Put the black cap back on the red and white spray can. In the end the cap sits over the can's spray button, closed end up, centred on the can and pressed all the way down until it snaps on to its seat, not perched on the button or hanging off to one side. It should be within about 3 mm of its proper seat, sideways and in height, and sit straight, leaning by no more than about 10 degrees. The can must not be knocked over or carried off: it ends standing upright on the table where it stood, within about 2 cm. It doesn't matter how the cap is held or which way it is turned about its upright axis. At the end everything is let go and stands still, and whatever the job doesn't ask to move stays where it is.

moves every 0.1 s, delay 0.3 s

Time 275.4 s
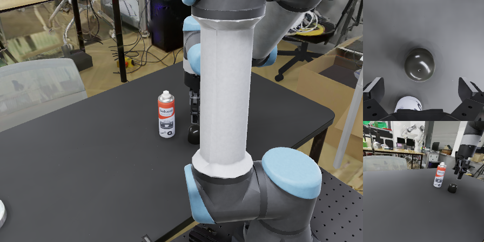C536 R509668493500600500490500400085

R502524502
R502520502
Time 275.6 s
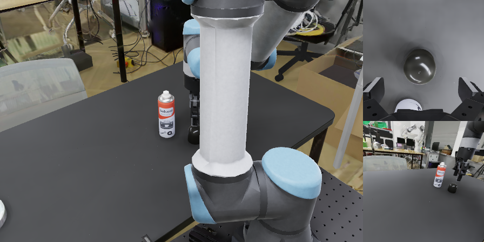C536 R509671493500600500490500400085

R502518501
R502517501
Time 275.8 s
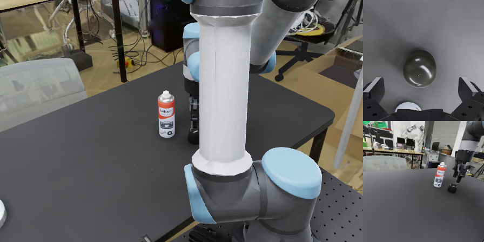C536 R509674493500600500491500400085

R502516501
R501516501
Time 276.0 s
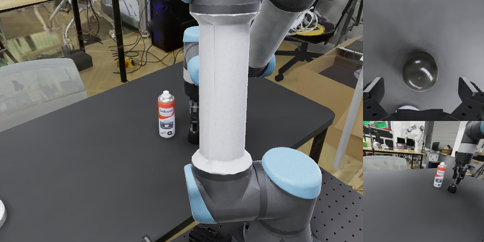C536 R509676493500600500491500400085

R501515501
R501514501
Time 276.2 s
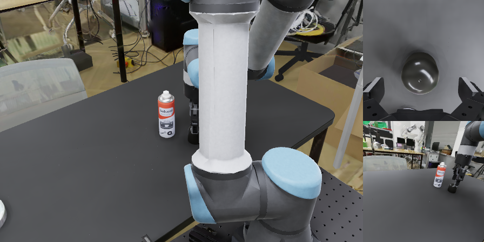C536 R509678493500600500491500400085

R501512501
R501511501
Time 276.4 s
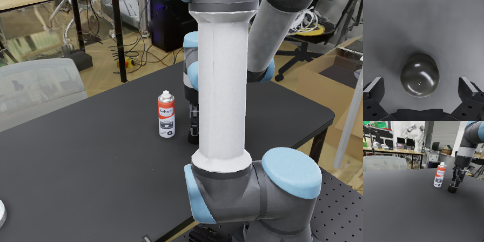C536 R509680493500600500491500400085

R501510501
R501509501
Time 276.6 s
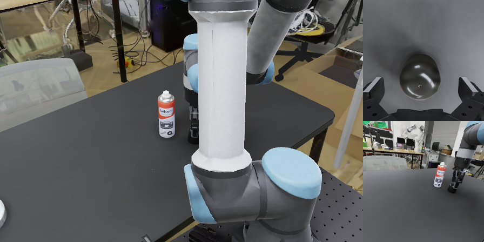C536 R509681493500600500491500400085

R501509501
R502508501
